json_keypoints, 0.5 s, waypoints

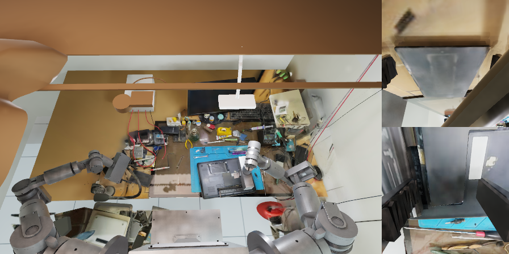R 334 -331 89, 1 -10 -99, 100 9 0, 55. L 387 344 14, -16 -47 -87, 95 -32 0, 89. Camera 69 5 1269, 46 -3 -89, -3 -100 2
{"right": {"points": [333.2, -319.2, 208.8, 297.0, -334.7, 89.5, 371.4, -328.3, 89.4]}, "left": {"points": [405.7, 400.3, 118.7, 438.6, 326.5, 14.6, 335.5, 361.2, 14.3]}}

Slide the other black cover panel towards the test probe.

{"right": {"points": [333.9, -320.2, 209.2, 297.0, -334.6, 89.9, 371.5, -327.9, 89.5]}, "left": {"points": [403.4, 398.5, 141.6, 435.2, 324.9, 37.4, 333.7, 359.3, 37.3]}}
